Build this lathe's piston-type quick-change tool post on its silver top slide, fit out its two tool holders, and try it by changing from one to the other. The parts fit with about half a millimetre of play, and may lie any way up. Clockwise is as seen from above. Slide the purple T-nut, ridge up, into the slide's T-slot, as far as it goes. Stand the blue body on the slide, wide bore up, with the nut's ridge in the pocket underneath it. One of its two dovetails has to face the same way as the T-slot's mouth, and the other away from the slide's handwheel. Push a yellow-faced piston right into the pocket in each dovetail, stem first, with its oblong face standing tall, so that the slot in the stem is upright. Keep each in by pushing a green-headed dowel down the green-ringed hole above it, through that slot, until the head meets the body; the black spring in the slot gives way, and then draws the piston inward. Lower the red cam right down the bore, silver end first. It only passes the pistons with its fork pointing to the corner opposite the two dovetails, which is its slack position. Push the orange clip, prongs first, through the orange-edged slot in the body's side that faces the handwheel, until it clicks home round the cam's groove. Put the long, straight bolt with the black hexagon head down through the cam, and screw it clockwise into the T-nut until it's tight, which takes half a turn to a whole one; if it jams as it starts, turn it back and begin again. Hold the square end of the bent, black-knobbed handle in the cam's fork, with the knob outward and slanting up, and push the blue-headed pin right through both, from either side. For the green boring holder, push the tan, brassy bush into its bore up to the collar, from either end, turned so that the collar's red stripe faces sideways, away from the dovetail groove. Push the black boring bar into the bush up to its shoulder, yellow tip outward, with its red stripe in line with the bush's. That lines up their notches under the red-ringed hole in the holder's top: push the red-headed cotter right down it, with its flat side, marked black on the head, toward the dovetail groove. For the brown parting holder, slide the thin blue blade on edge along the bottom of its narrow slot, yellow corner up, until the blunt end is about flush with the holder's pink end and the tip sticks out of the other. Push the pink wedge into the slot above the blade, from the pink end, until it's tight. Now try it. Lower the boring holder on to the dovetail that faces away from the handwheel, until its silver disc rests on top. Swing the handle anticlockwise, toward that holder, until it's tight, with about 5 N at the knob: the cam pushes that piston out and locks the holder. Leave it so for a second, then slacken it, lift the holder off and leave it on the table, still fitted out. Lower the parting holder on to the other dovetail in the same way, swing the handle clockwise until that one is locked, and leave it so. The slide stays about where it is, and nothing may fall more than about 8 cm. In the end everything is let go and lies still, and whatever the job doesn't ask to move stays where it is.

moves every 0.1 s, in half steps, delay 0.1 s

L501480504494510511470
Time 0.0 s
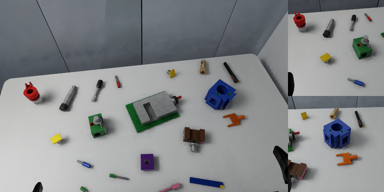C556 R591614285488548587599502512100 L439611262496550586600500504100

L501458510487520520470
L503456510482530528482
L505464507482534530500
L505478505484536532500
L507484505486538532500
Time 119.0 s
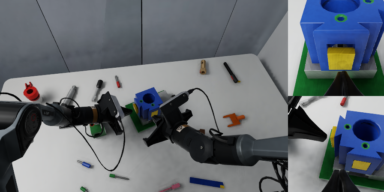C556 R511646319454561564581500558000 L491666335578550537543499410000

R495496493502494498500
R497500496
hold
hold
hold
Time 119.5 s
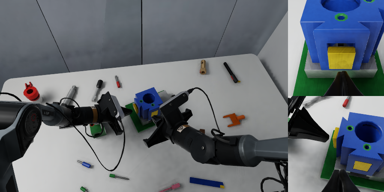C556 R511646319453561563580499560000 L490666335578550537543499410000

hold
hold
hold
hold
L506500503
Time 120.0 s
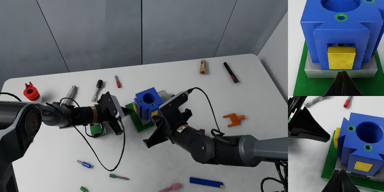C556 R511646319452561563579499561000 L491666336578550537543499410000

L509500505
L511500506
L511500506
L511500506
L513500508
L511500508
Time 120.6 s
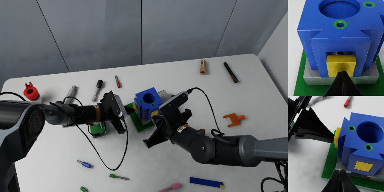C556 R511646318452561563579499561000 L493666337578550537543501410000

L511500506
L509500505
L509500505
L508498503
L506496503499500496500
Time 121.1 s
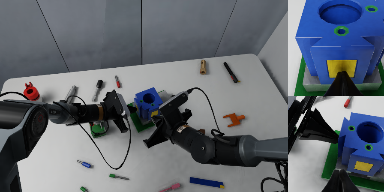C556 R511646318452561563579499561000 L495666338578550537543501410000

L506494501
L506494501
L506494501
L506492501
L506492501
L506494501
L506494501
L506494501
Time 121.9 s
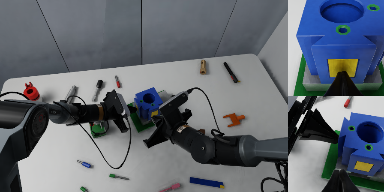C556 R511646318452561563579499561000 L495666338578550537543500410000

L504494501
L504494501
L504494501
L504494501
L504494501
L504494501
L504496501
L504496501
L502496500
L502496500
L504496501
L492496497
L487496494
L481498491500500500500
L481500491
L475504489
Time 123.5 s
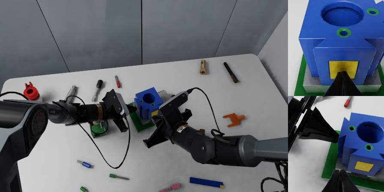C556 R511646318452561563579499561000 L495665338580548537543498410000

L472508486499498506500
L468510484499500506500
L464514483499498508500
L466516485499498508500
L472516486499498510500
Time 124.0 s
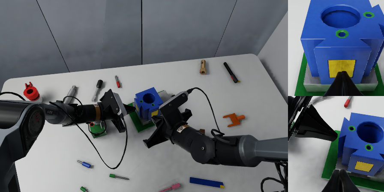C556 R511646318452561563579499561000 L493664337580547537543498410000

L475516489499498508500
L477516491497498508500
L477518491497498508500
L477518491497498508500
L481516491499498508500
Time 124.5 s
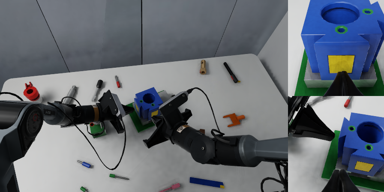C556 R511646318452561563579499561000 L492664336580547537543498410000

L487512494499500506500
L492508499
L496504501
hold
hold
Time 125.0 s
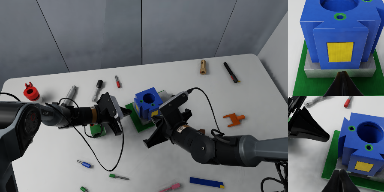C556 R511646318452561563579499561000 L490666335579549537543499410000

hold
hold
L495494509494484501540
L487490519488470502540
L480484517482458502533
L476482513478452499514
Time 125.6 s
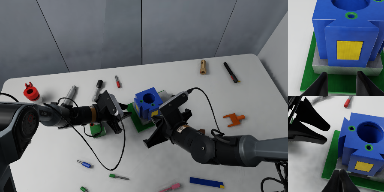C556 R511646318452561563579499561000 L488665337574552542551498414036

L474478501478452499500
L471476492476452497500
L468476482476452497500
L467478475476452495500
L464480469477452493500
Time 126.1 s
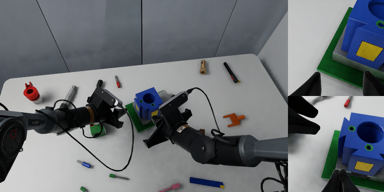C556 R511646318452561563579499561000 L481660336558560556575488435044

L462484465477454493500
L461488459475454493500
L462492455475454491500
L462496453475454491500
L464500451475454491500
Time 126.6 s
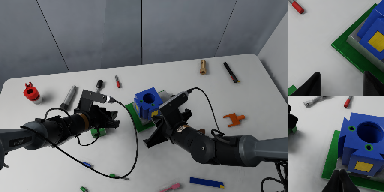C556 R511646318452561563579499561000 L473656329541567562591478464044

L464504451475454489500
L466508449473454488500
L468512451473454488500
L470514452473456488500
L474518452474456486500
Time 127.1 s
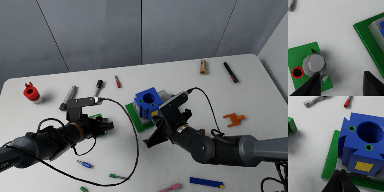C556 R511646318452561563579499561000 L466656319525575561595469498044

L476520452472456486500
L482522453472458486500
L484522453472458486500
L490524456472458486500
L493524459472458484500
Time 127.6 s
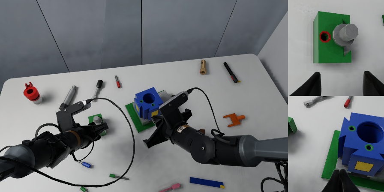C556 R511646318452561563579499561000 L461659311515584553588465531044

L497526459470458484500
L501524460470458486500
L507524463468460486500
L513522465468460486500
L519524466468462484500
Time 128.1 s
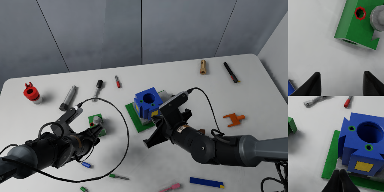C556 R511646318452561563579499561000 L460663304509592539572467561044

L523526465468462484500
L527524461466462485500
L530522460466462485500
L532518456464462485500
L534518454464462485500
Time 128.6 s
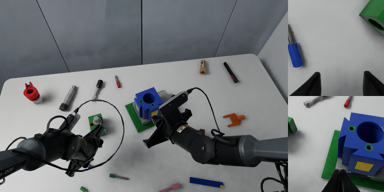C556 R511646318452561563579499561000 L464666298511597522550476583044

L537512450464464485500
L537510450465468487500
L530506456473476490500
L525504461477482491500
L521502466481486493500
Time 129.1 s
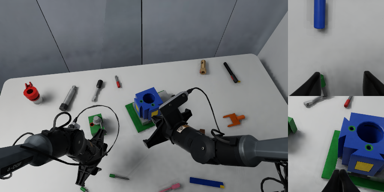C556 R511646318452561563579499561000 L470667290516599506529490595044

L518500470483488494500
L516500472486490496500
L515500476488490496500
L515498476488490496500
L514498474487490494500
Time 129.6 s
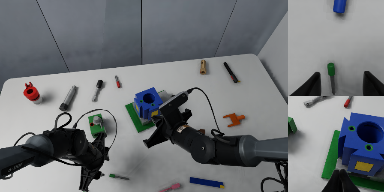C556 R511646318452561563579499561000 L472667286519598499521497598044

L513498478489492494500
L510500483492496497500
L506500487
L504502488
L504502488
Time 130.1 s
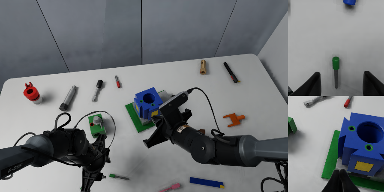C556 R511646318452561563579499561000 L473667285521598496518500598044

L504502488
L504502488
L503502492
L501500496
hold
hold
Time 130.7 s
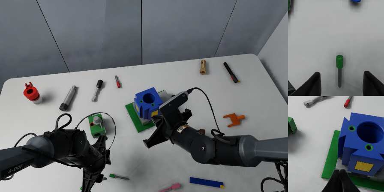C556 R511646318452561563579499561000 L474667283521598495518501598044

hold
hold
L506522501500500500490
L510538499502500500490
L512548502502500500494
L509544507
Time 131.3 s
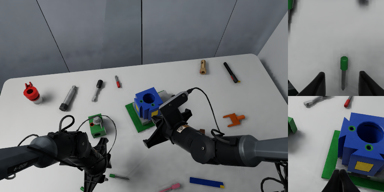C556 R511646318452561563579499561000 L475670282521598493517503599035

L505530509
L503524506504502501489
L503524504504502501489
L503526504504502501494
L503522504
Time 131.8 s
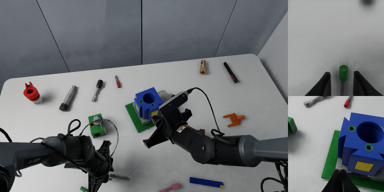C556 R511646318452561563579499561000 L476675282521598494516503599024

L503522504
L503522504
L501518504
L499514504
L499512504
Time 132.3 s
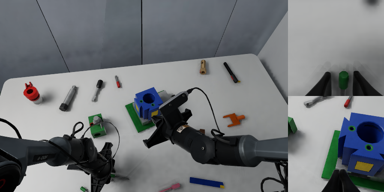C556 R511646318452561563579499561000 L477678282522597494516502599024

L497510504
L497508504
L497508504502504502477
L497508504502504502477
L497506506502502500490
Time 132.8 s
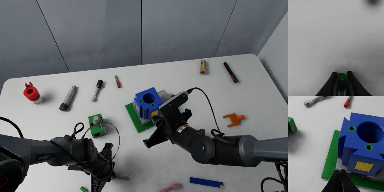C556 R511646318452561563579499561000 L477679282522597494516502599010

L497506506502502500492
L497506504502502502492
L497506504502500502492
L497506504
L497504504
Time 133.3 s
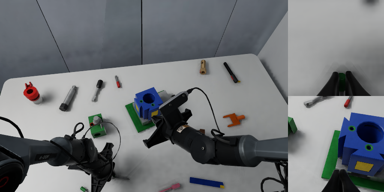C556 R511646318452561563579499561000 L477679282522597495518501598009

L497504504
L497506504
L497506504
L497504504
L497504504
L497506504
L497506504
L497504504
L497504504
L497504504
L497504504
L497496504
L497488504
L498468502
L498446502
L502452502
L502468500
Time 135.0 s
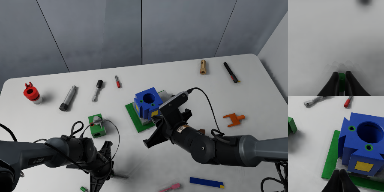C556 R511646318452561563579499561000 L477675283520598496517500599009

L502484500
L502488500
L504488501
L504488503
L504490501
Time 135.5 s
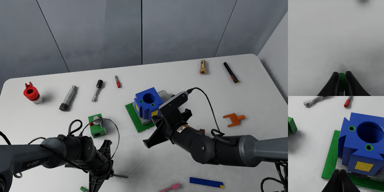C556 R511646318452561563579499561000 L477673282520598496517501599009

L502494500
hold
hold
hold
R529496494508506503500 L498484518508508499493
R558492490517512508500 L496468534518516500493
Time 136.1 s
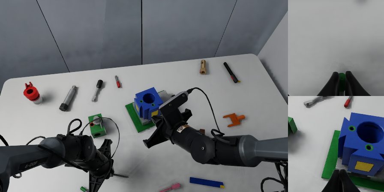C556 R511646318452561563579499561000 L477672283521598496518500598009

R570488491521516509500 L493462539522518501493
R572480487526514518500 L492462547526524503493
R573478479529510524500 L491464553529526506493
R555480483523506521500 L492472543524522505493
R527482494516502516500 L492472547527524506493
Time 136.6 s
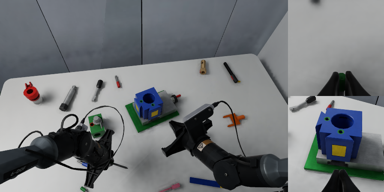C556 R526645314454549574584498554000 L477665290520598508531486594009

R506484501509500507500 L493470556531528506492
R500488502505500505500 L495464566537532507493
R500490502 L498460574541534507493
R499492504 L502460575541534507492
R499494504 L504460575541534507492
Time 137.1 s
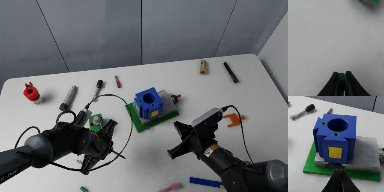C556 R527643313452544576584500554000 L476659299519595523550471581009

R500494502 L506460573541534509493
L507460571541534509493
L509460570543534510492
L513458568543534510493
L515458569543534510493
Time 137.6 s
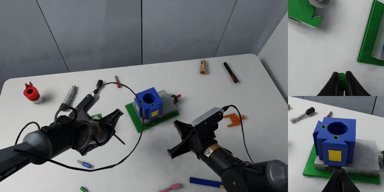C556 R527642313451542577584500554000 L478653311521589541569457558009

L517456567543534512493
L520458563543534512492
L522460561541534511492
L525464558541534513492
L525464556541534513492
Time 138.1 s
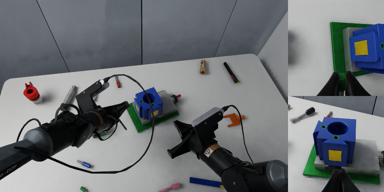C556 R527642313451542577584500554000 L482646322526578557582451529009

L527464552541534513492
L532464551541534513492
L534466547541534513492
L535466543541534511492
L537468539541534511492
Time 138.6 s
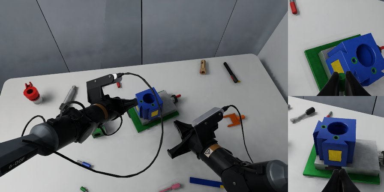C556 R527642313451542577584500554000 L487640330535565567590456497009

L540468536541534511492
L542470532541534511492
L542472530541534511492
L545476524541536509492
L546478520541536509492
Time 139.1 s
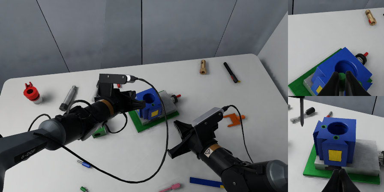C556 R527642313451542577584500554000 L495636336546552572588468466009

L546480516541536507492
L547484512541536507492
L546490506542534506492
L542496504538532505492
L532496502530524502492
